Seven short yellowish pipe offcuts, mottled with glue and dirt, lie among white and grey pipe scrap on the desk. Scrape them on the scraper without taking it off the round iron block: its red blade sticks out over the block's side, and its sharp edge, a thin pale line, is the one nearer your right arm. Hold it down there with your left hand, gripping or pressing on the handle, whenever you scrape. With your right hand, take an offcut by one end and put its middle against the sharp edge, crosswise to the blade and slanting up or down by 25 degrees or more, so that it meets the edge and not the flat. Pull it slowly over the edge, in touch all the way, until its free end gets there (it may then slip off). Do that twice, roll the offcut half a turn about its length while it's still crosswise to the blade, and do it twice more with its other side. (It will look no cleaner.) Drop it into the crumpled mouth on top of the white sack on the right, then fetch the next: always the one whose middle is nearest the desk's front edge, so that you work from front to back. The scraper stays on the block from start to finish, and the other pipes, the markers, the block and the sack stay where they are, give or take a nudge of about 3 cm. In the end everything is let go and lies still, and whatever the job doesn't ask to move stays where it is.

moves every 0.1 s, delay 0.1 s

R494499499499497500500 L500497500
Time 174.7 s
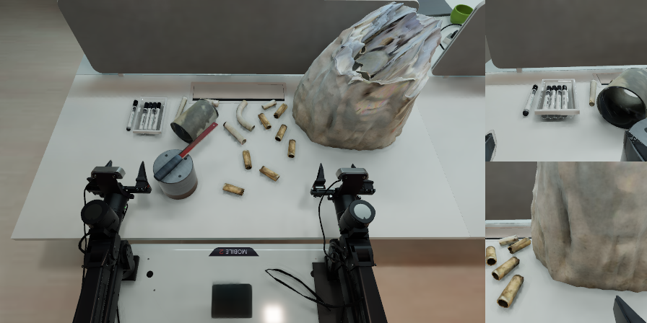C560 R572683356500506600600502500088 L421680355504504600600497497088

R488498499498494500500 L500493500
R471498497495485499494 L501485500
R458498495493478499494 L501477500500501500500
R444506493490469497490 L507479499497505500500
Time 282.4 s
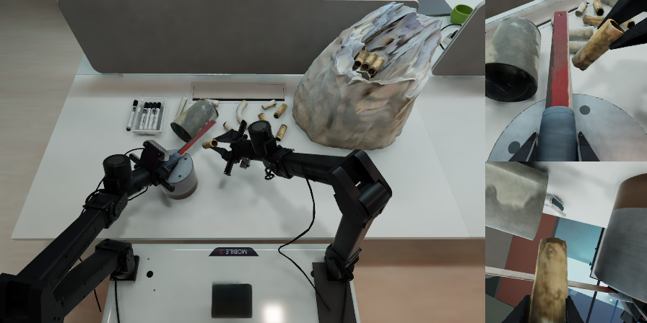C560 R478689378416538539470527409023 L452688363555542572579503438026

R488494511 L503511492495503500490
R492494509 L503511492495502500490
R496498505 L503511492494502500490
R496498504 L503511492494502500490
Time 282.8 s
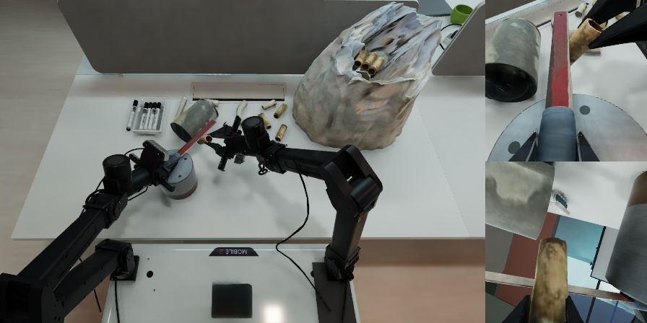C560 R474687381416538539470527409023 L452688363555542572579503438026

R498496503 L503511492495503500490
R499495502 L504511492495503500490
R501492501 L503511492495503500490
R503489499 L503511492495503500490
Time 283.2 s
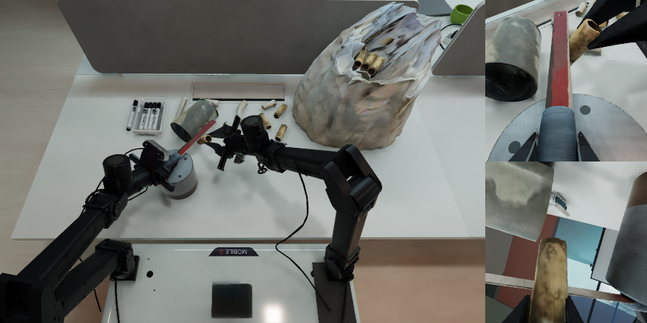C560 R474687381416539539470527409023 L452688363555543572579503439026

R505486498 L503511492495503500490
R505485498 L503511492495503500490
R505485498 L503511492495503500490
R504485497 L503511492495502500490
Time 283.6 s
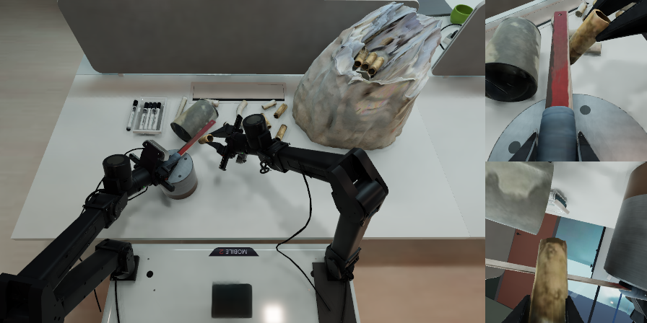C560 R476684379417539539470527408023 L452688363555543572579503438026

R504484497 L503511492495502500490
R504484498 L504511492495503500490
R505484498 L504511492495503500490
R505484497 L504511492495503500490
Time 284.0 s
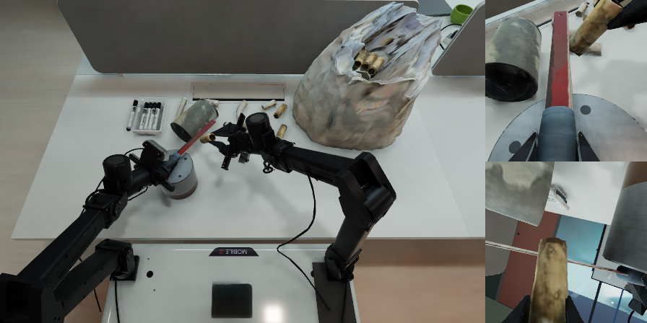C560 R478681378417540539470526408023 L452688363555542572579503439026

R506486496 L503511492495503500490
R507489495 L504511492495503500490
R515487495503500498490 L504511492495503500490
R521480494505500496490 L503511492495503500490
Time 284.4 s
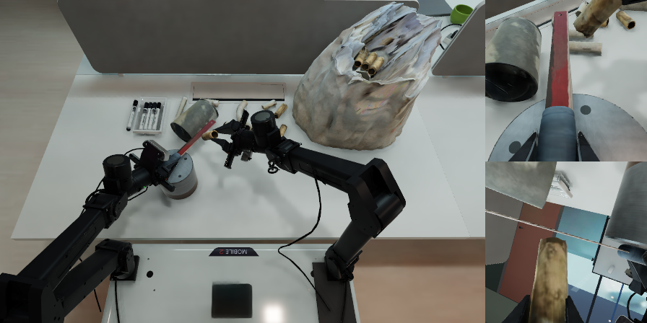C560 R481674376416537540469529409023 L452688363555542572579503439026

R530465501515502491490 L503511492495503500490
R536457506522503487490 L504511492495503500490
R542452515529505480490 L504511492495503500490
R545453518533506475490 L503511492495503500490
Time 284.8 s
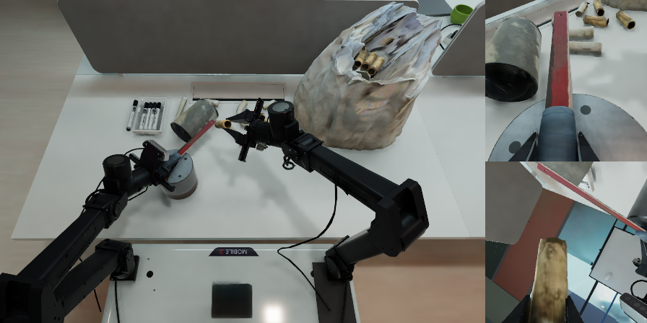C560 R494656378422534552471555422023 L452688363555542572579503439026

R548459520533506470490 L503511492495503500490
R550462521532507467490 L504511492495503500490
R551464522530507464490 L504511492495503500490
R552464522528507462490 L503511492495503500490
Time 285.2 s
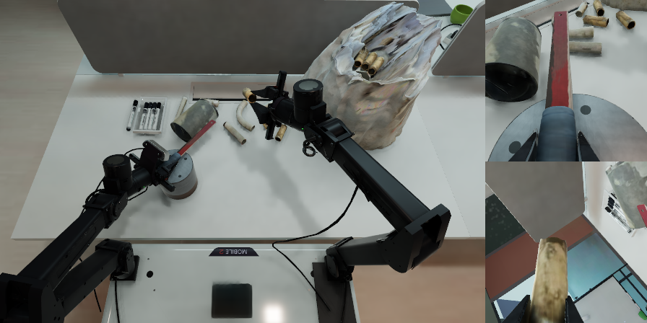C560 R512638386440532573493589455023 L452688363555542572579503439026

R555466523525507460490 L503511492495503500490
R556468524523507459490 L504511492495503500490
R557472525519507457490 L504511492495503500490
R557476525516508455490 L503511492495502500490
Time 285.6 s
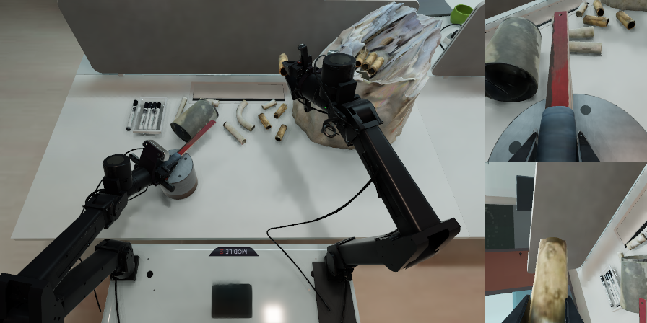C560 R533623395462529588535592484023 L452688363555542572579503439026

R559478525512508454490 L503511492495503500490
R561479526510509453490 L504511492495503500490
R562484527506509452490 L504511492494503500490
R563486527503509452490 L503510492495502500490
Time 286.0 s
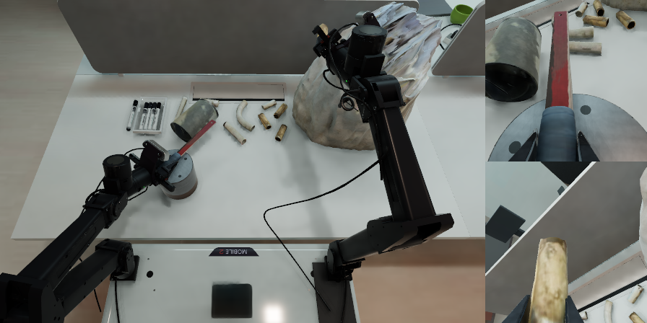C560 R556613406489527596578562491023 L452688363555543572579503439026

R564490526499508454490 L503511492495503500490
R565493526497508455490 L504511492495503499490
R564499525495507464490 L504511492494503499490
R563504525495505473490 L503510492495502500490
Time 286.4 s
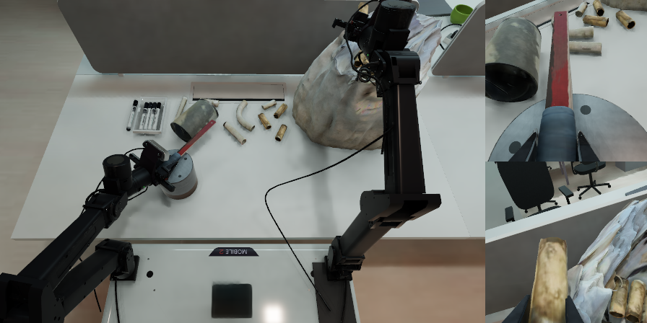C560 R584608418516526595598511481023 L452688363555543572579503438026

R553508521496502484490 L503511492495502500490
R542510518497500492490 L504511492494503499490
R526507513499499497490 L504511492494503499490
R516505509 L503511492495502499490
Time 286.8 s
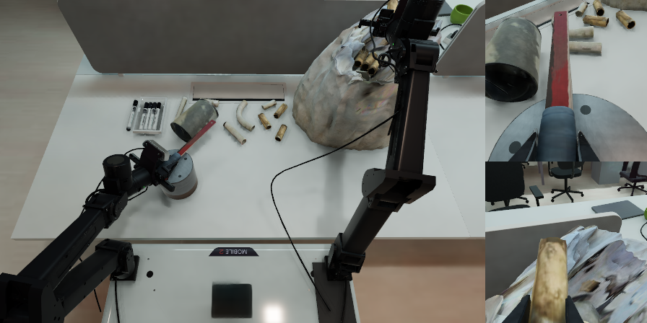C560 R599612423520528594598500479023 L452688363555543572579503438026

R507501505 L503511492495502500490
R503499502 L504510492495502500490
R501500502 L504511492494503500490
R501500502 L504511492494503499490
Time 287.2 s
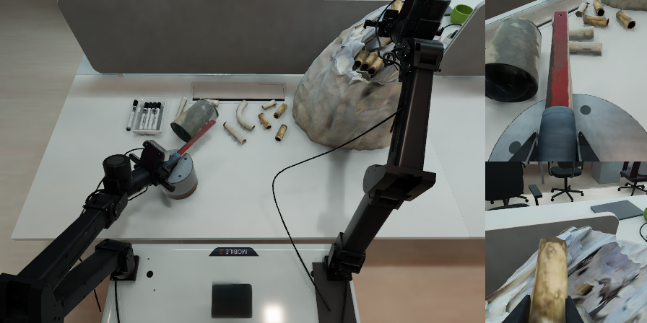C560 R600612424519527594598500480023 L452688363554543572579503439026

L503511492494503499490
L503511492495502499490
L503511492495502500490
L504511492494502500490
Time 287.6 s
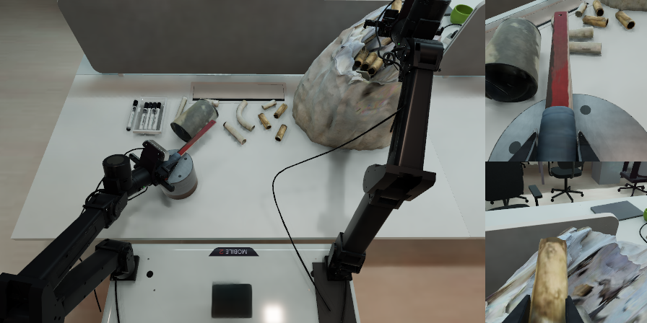C560 R600612425519527594598500480023 L452688363555542572579503438026

L504511492494502500490
L503511492494502499490
L504511492494503499490
L504511492494503499490
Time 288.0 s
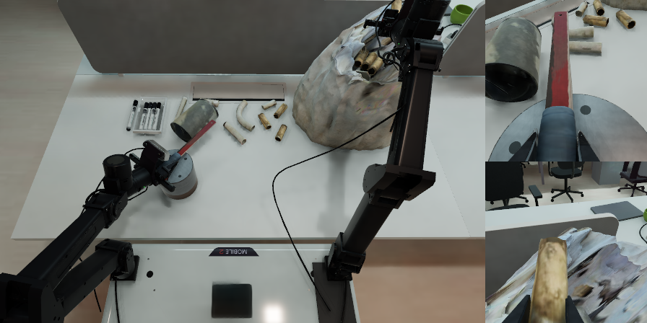C560 R600612425519527594598500480023 L452688363555543572579503438026

L503511492495502499490
R501500500500500500528 L503511492495502499490
R501500500500500500528 L503511492494502500490
R500500500500500500522 L504511492494503500490
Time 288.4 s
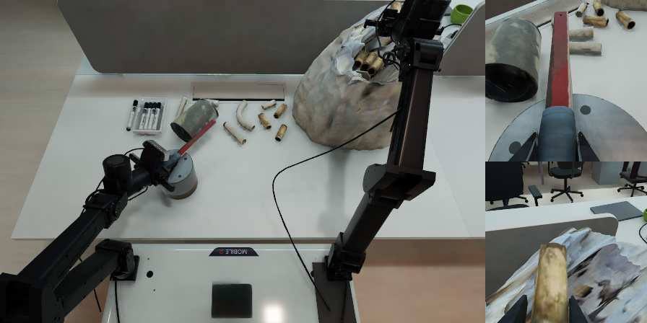C560 R601612425520527594598500480045 L452688363555542572579503438026

L504511492494503499490
L504511492495502499490
L503511492495502500490
L504511492494502500490
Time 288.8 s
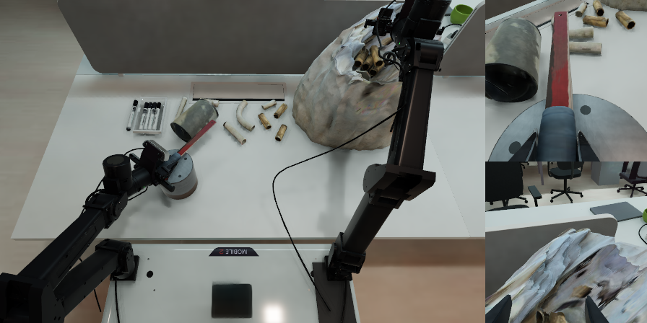C560 R601612425520527594598500480049 L452688363555542572579503438026

R494500496 L504511492494502499490
R488499492499500500500 L503511492494503499490
R474496482498502500500 L503511492494503499490
R464493472498503501500 L503511492494502500490
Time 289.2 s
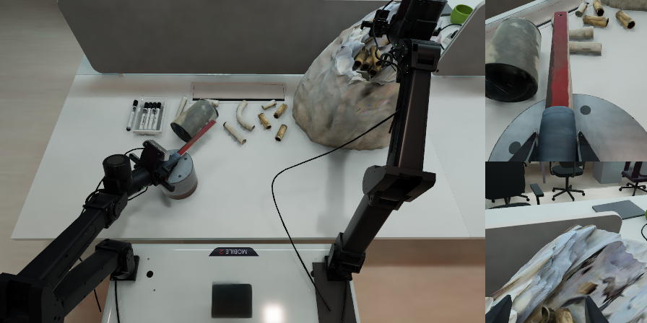C560 R596612423519528594598499480049 L452688363555542572579503438026

R453497463497504501500 L504511492495502500490
R448502459496506502500 L504511492495502500490
R446511459495506502500 L504510492495502499490
R448517460495507502500 L504511492494503499490
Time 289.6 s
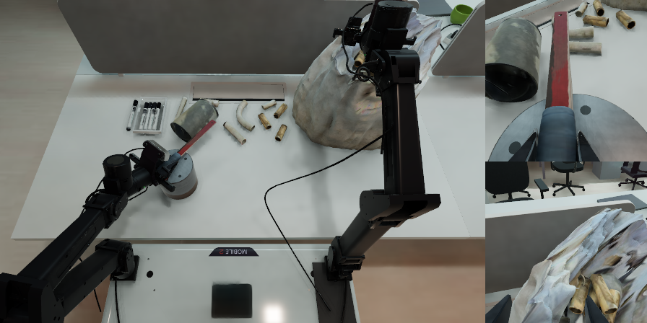C560 R570612406522532592597499478049 L452688363555542572579503439026

R451527462494507501500 L503511492494503499490
R453533464495508501500 L503511492494502499490
R459543469495508501500 L503511492494502500490
R463549473496508501500 L503511492494502500490
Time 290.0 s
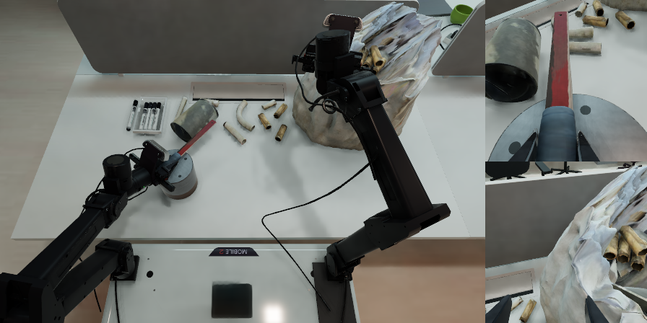C560 R552623394525537589596498474049 L452688363555542572579503438026

R469556480497508502500 L504511492494502500490
R473559486498508502500 L504511492495502499490
R480562493498508502500 L503511492495502499490
R484564498498507502500 L504510492494503499490
